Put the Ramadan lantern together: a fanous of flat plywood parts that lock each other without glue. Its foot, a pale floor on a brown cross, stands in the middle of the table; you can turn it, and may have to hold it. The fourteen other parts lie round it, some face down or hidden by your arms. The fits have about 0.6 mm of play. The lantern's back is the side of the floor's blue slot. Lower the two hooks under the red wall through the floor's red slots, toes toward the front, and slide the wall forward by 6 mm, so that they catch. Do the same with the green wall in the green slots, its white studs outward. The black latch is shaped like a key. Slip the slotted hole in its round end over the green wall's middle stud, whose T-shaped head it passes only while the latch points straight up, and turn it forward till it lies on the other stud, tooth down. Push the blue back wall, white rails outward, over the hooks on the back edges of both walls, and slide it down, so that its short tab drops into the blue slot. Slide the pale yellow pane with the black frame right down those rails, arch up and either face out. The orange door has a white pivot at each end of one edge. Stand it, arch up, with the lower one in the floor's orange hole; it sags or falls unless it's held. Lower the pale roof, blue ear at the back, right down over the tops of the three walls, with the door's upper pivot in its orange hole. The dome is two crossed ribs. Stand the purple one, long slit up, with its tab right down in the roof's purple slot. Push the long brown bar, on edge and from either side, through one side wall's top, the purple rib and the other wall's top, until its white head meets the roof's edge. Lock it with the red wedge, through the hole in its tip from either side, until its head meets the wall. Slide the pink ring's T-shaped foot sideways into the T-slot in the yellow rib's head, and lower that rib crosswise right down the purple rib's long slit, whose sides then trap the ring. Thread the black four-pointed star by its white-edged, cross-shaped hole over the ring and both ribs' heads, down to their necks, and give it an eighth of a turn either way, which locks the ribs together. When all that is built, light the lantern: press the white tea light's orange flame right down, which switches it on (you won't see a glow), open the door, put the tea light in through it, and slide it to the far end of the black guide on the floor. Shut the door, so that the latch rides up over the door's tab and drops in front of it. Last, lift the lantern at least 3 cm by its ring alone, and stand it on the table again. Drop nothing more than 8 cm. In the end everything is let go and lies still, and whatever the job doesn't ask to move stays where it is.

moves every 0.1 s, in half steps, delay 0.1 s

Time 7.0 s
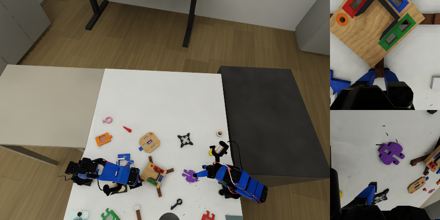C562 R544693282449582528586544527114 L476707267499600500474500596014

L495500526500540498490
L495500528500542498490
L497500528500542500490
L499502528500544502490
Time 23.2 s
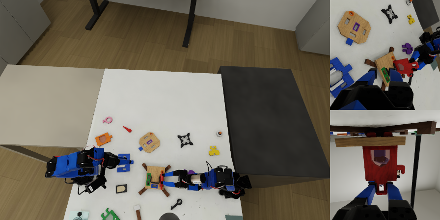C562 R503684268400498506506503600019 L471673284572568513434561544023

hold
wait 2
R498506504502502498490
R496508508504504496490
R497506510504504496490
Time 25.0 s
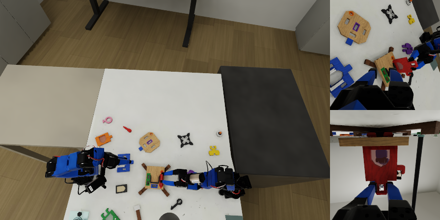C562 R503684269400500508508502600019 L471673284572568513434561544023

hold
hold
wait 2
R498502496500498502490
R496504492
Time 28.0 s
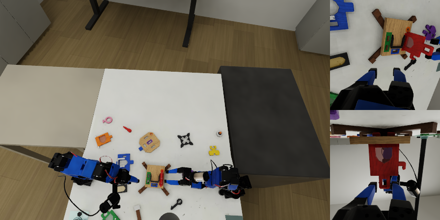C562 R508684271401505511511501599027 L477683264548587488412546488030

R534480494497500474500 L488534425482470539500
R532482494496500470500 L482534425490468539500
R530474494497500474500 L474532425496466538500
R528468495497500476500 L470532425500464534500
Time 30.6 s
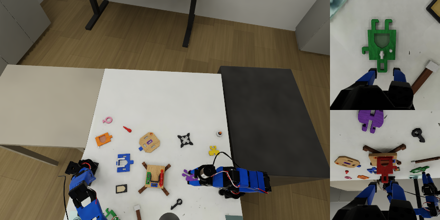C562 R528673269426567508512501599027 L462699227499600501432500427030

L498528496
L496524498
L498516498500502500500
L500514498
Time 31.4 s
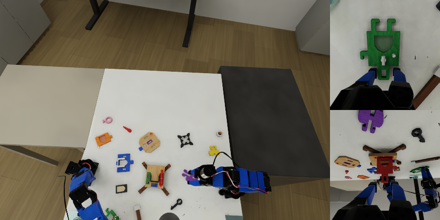C562 R528673269426567508512501599027 L461706227499600500432500427030

L517498509498500498490
L512498507498500498473
L508500506498500498478
L506500504498500498481
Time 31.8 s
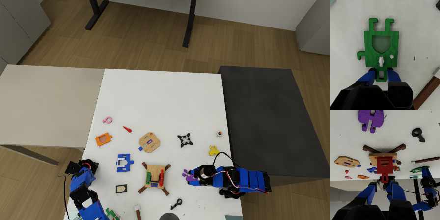C562 R528673269426567508512501599027 L461707227499600500432500427019

L506500504498500500482
L506502504500500500482
L506502504
L504500502
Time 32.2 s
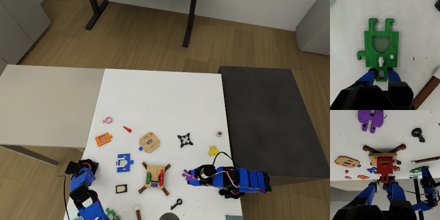C562 R528673269426567508512501599027 L462707227499600500431500427019

hold
hold
L502494500
L500488498
L502470500498500498490
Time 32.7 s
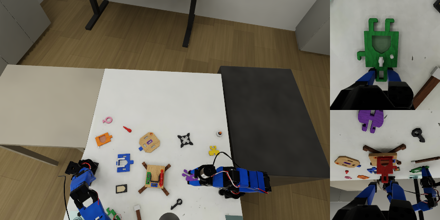C562 R528673269426567508512501599027 L462707228499600500432500427019

L506454504494498496490
L523452511481490485490
L535460520473486475490
L525474523479488481490
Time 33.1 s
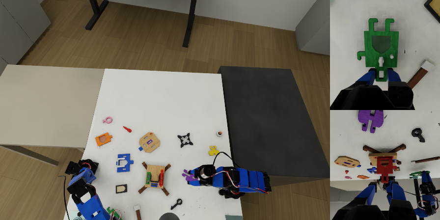C562 R528673269426567508512501599027 L466699230507599491435498424019

L511484515489492489490
L504492504494498494490
L502496500
L500496500
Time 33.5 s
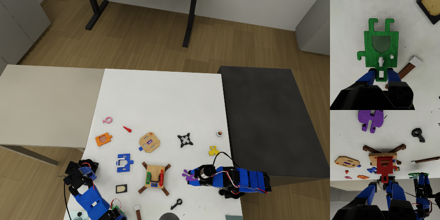C562 R528673269426567508512501599027 L468697232514598484439496421019

L500496500
L500496498
L500496498
hold
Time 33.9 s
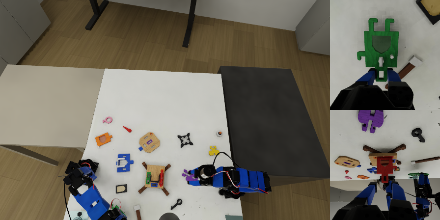C562 R528673269426567508512501599027 L468697232514598484438496421019

hold
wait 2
L502498504498498498490
L506498508496496496490
L523488527483488481490
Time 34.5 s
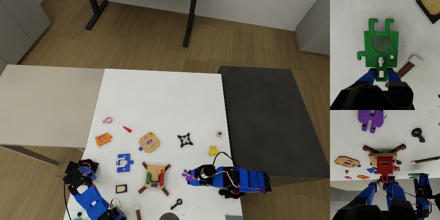C562 R528673269426567508512501599027 L469696233516597482439496421019

L540478542470478466490
L549466559463470452490
L550466571465468444490
L546464580469466438490
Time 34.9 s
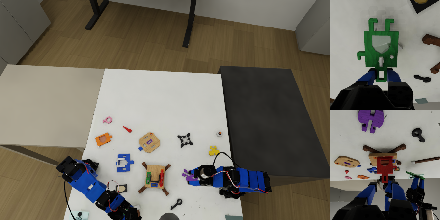C562 R528673269426567508512501599027 L478690242548581467451493413019

L538464582473466435490
L533462586478464433490
L527462589484462433490
L516474583491466438490
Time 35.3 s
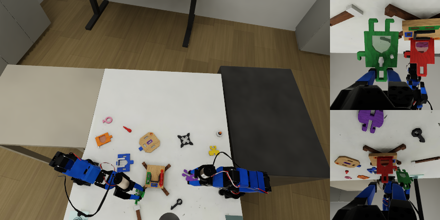C562 R528673269426567508512501599027 L487681259588538472472494404019

L510486578497468446490
L505508552498478470490
L500522530499488488490
L501516512502494494490
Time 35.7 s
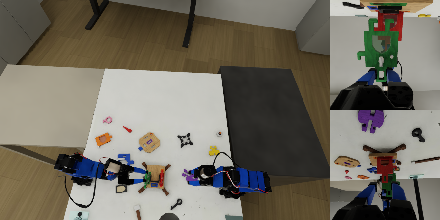C562 R528673269426567508512501599027 L489676272599502489489497401019

L500514504
L500506502
hold
hold
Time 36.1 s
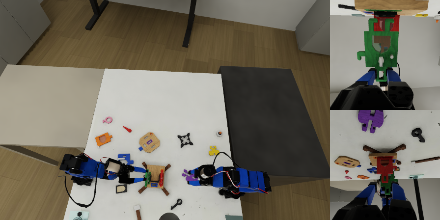C562 R528673269426567508512501599027 L489678273600501491491498400019

hold
hold
hold
hold
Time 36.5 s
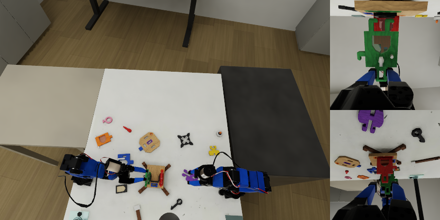C562 R528673269426567508512501599027 L489678273600501491491498400019

L502500500498500500490
L502500500496500498490
L502502502
L502504502496500500490
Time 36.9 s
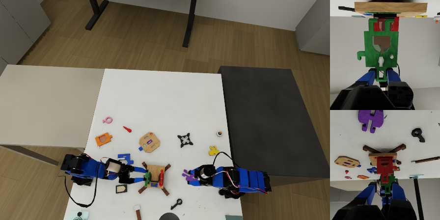C562 R528673269426567508512501599027 L489679273600501491491498400019

L502508502
L502510500
L502508500
L502506498
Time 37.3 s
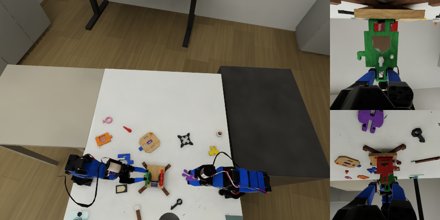C562 R528673269426567508512501599027 L489681273600501491491498400019

L502508498
L502510498
L502512498
L502512496
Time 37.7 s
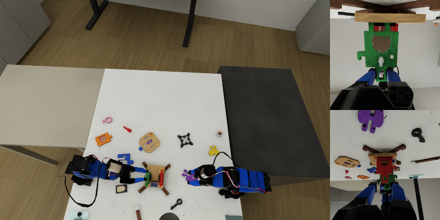C562 R528673269426567508512501599027 L489682273600501491491498400019

L502512496
L502512496
L502510496
L502506496
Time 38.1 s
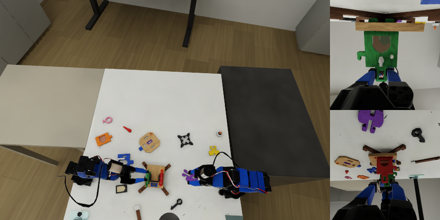C562 R528673269426567508512501599027 L489685273600501491491498400019

L502504496
L502504496
L502502496
L500502496
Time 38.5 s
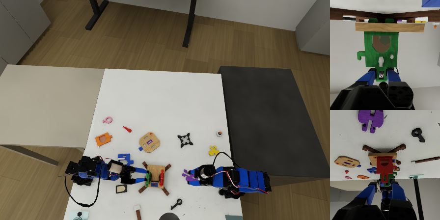C562 R528673269426567508512501599027 L489685273600500491491498400019

L500502496
hold
hold
L502504502502500502490
L504506506504498504490
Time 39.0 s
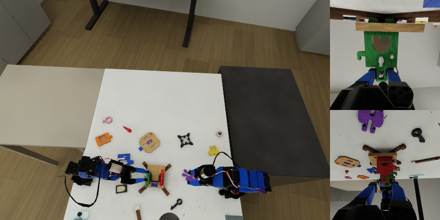C562 R528673269426567508512501599027 L490685273600500491491498400019

L502504508504496502490
L500504508
L500502508502496502490
L497498512
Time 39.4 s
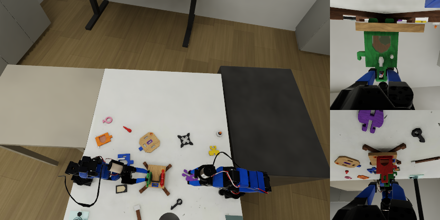C562 R528673269426567508512501599027 L490685273600499491491498400019

L497498512504494502490
L499502512504496502490
L498502506
L498500506
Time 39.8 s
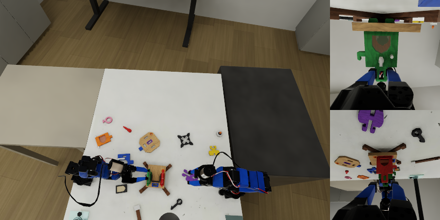C562 R528673269426567508512501599027 L490685275600500493493498400019

L498498506
L498500506
L498502504
hold
hold
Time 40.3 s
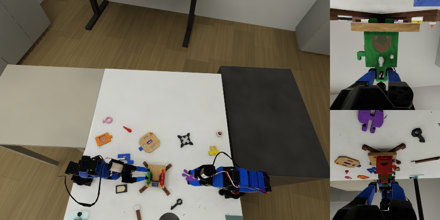C562 R528673269426567508512501599027 L490685275600500494494499400019

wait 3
R498504496500496496507 L500500496500502502514
R497506490502492494507 L502500492498504500509
R497522474503478478500 L499500490498504500507
R496540462506468460500 L499498488
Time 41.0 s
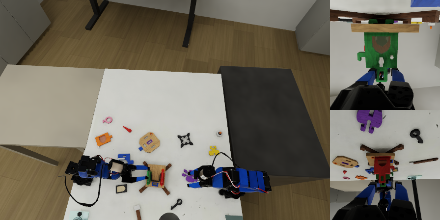C562 R528675266431572504505500600034 L490685275600501494494499400027

R497556450511456447500 L497494490500504496500
R497562440515448441500 L494492492500504496500
R503564438517446439500 L482488493498504500500
R507562440519444441500 L470484494498504502500
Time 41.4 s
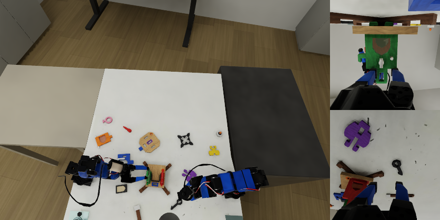C562 R528687256463593494473495596034 L488685275600503494494499400027

R509552449517452449500 L468484494501504512500
R510542457516460459500 L470482494501504522500
R505526474509476478500 L478468493501504518500
R501512488503488490500 L482466493501504522500
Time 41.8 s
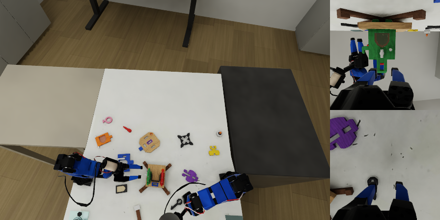C562 R530697246498600500443499582034 L482683276599516494494499400027

R500504496502494496500 L486470493499504514500
R502504498 L484468495501504514500
R500502498 L482466495501504520500
L482468493499504524500
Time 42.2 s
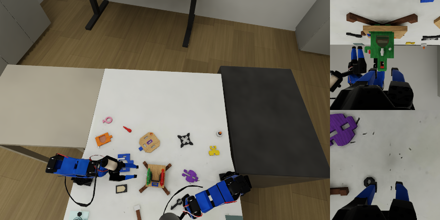C562 R530698245501600501440500580034 L478681276593536494494499400027

L482472495501504528500
L480474495501504528500
L480474495501504528500
L484476495501504524500
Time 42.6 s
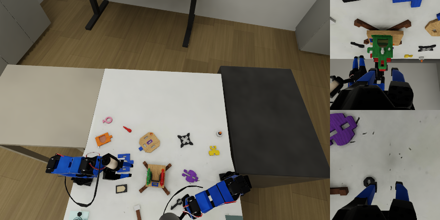C562 R530698245501600501440500580034 L473677276582557495494499400027

L488478495501504522500
L494484494501504512500
L498488494500504502500
L500492494
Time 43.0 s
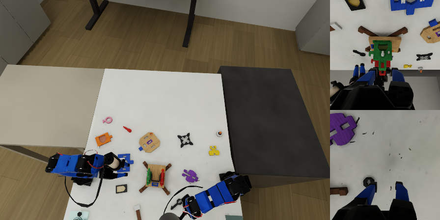C562 R530698245501600501440500580034 L470675276573568496495499400027

L504492494
L504494494
L502494494
L502492494
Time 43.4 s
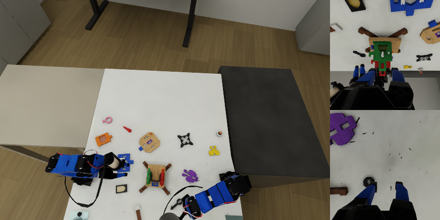C562 R530698245501600501440500580034 L470675276573568496494499400027

L502494494
L502498496
hold
hold
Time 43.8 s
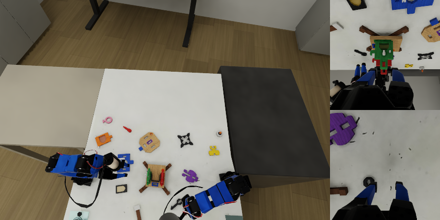C562 R530698245501600501440500580034 L471674276573568495493499400027

hold
R494502504500502502500
R488504507498504502500
R481512513
R469522518
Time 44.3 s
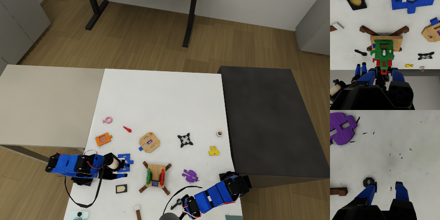C562 R529699245502600501439500579034 L471674276573568494493499400027

R467526520
R467524522
R479514515
R488506509
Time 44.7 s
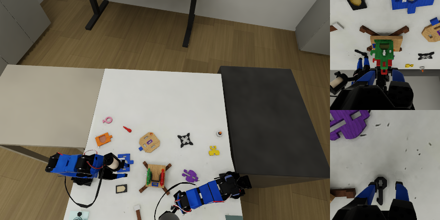C562 R523704249502600501440501580034 L471674276573568494493499400027

R496510506500502500500
R502516506
R504518506500502498500
R504518506
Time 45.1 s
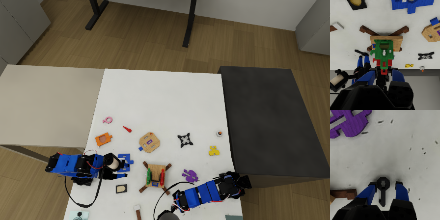C562 R523706249501600500439500580034 L471674276573568494493499400027

R502508498500504500490
R503500490500504502490
R506500494500502502469
R504502500500502500474
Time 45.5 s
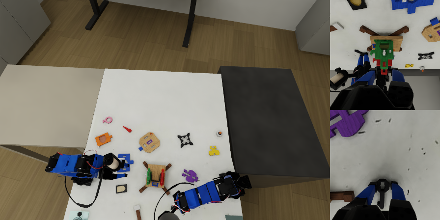C562 R523707247500600500439500580022 L471674276573568494493499400027

R502502502500504500479
R502502502500502500479
R502502502500502498479
hold
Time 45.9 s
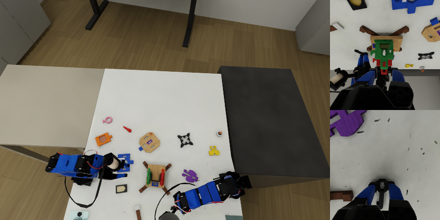C562 R523707247500600500439500580022 L471674276573568494493499400027

hold
hold
hold
R500494500 L502500500500500498495
R498486500 L504498500500500494495
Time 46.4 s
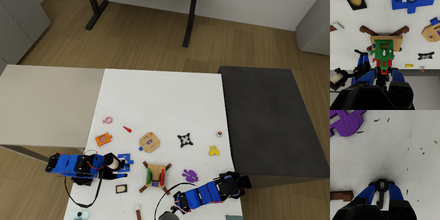C562 R523707248500600500440500580022 L471674276573568494493499400027

R492466504498504506490 L512496497499502482500
R484446509495508514490 L520494497500504470500
R463428518488520541490 L524496495502504462500
R447420525483528561490 L528494495502506458500
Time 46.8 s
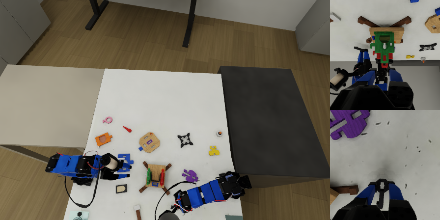C562 R521698249489599497446496584022 L475672275585552493491501400023

R440418535482532575490 L530500494504504460500
R436418541480536581490 L530502494504504460500
R440434545482534577490 L528500495504504460500
R448454547486530573490 L526500495504502460500
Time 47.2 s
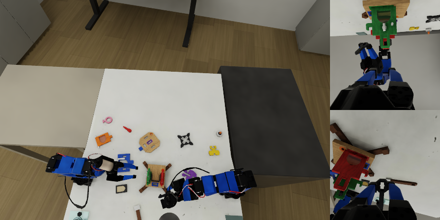C562 R508683256441580493470486594022 L481670274597524491490505401023

R456476548489528565490 L526504495504502462500
R458486548489524563490 L526506495502502462500
R464488546493522556490 L524504495502502466500
R472490544495518548490 L522502495503500474500
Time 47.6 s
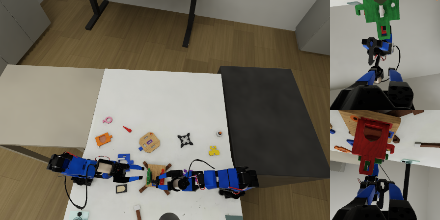C562 R498677265408540502497486599022 L486668273599491490491510401023

R483490527498512530490 L514494497503500482500
R493494514499506512490 L506498498502500492500
R496494508500504506490 L502496498502500494500
R498496506
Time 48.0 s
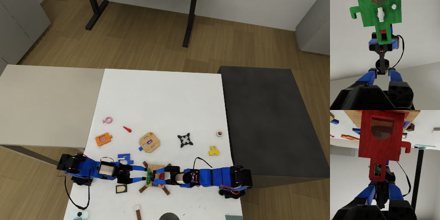C562 R495676270403523508505489599022 L489668272598482490492512401023

R498494504
R498494504
R498496504
R498494504
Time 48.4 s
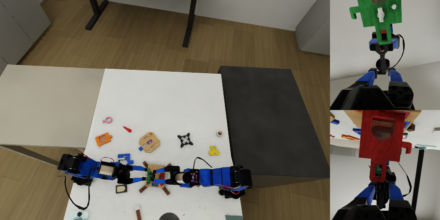C562 R495676270403523508505489599022 L489668272598481490492512401023

R500496504
hold
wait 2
L502502504496500500500
L504502506
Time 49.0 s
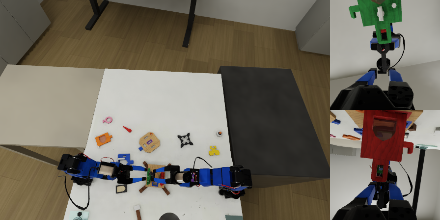C562 R495676270403523508506489599022 L489668272598480490492513401023

L514500507494498498500
L523498511492496498500
L524502509492498500500
L524504507
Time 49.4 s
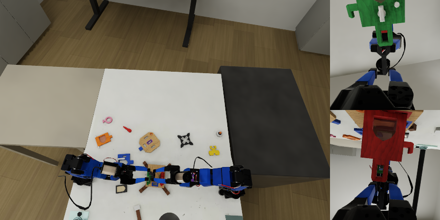C562 R495676270403523508506489599022 L492668272597478490492510401023

L516504507496498504488
L508502508496498504488
L503498510498498500492
L501494510498496500500
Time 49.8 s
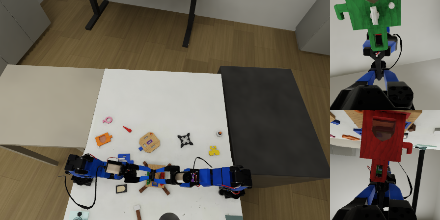C562 R495676270403523508506489599022 L495667274597478493495509401013

L500496506496498500487
L500500504496500500488
L500500504498500500490
L500500504498500500490
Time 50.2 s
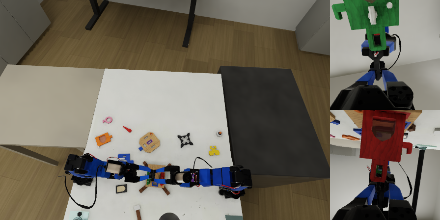C562 R495676270403523508506489599022 L495667274597478493495509401011

L500500504498500500490
hold
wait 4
L500500500500500500514
L500500500500500500509
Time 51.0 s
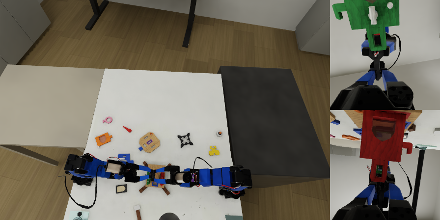C562 R495676270403523508506489599022 L495667274597478493495508400012

L500500496502502500506
R500500494 L499502488
R500500494 L496508492
R500500496 L492514494502502500500
